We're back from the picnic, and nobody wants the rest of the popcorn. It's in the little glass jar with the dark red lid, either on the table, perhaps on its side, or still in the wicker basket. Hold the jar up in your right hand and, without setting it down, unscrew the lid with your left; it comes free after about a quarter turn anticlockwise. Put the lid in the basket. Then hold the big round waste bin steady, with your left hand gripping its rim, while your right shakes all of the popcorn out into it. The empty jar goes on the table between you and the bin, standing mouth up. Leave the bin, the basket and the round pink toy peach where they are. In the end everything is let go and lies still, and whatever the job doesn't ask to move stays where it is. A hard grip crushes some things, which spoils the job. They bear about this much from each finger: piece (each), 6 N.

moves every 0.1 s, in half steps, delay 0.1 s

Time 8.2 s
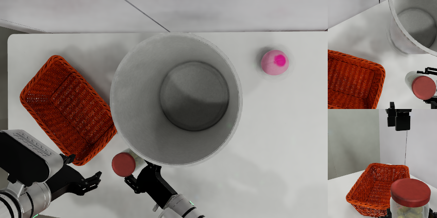C605 R432670207422537551554498584057e510637113 L422638209502600503587500451062e369559197

R462484486498494508490e538502520 L507500490
R469488484498494506490 L507500492497502501500
R469490486498494506490 L507500492
R469488484498496508490 L506500494
R469488484496496507490e536498520 L505500491497500503500
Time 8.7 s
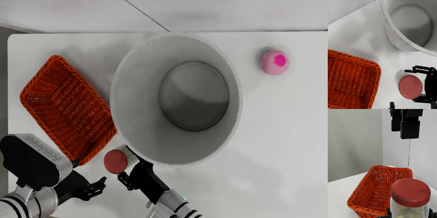C605 R428668208421536550552497585057e513638117 L424637207501600502587500450062e372559197

R467488483496494507490e544498526 L506500489
R470492482501492504490 L506500494
R471494480496494505490
R475494480496496505490e515498511
R477492478496496505490e518498508
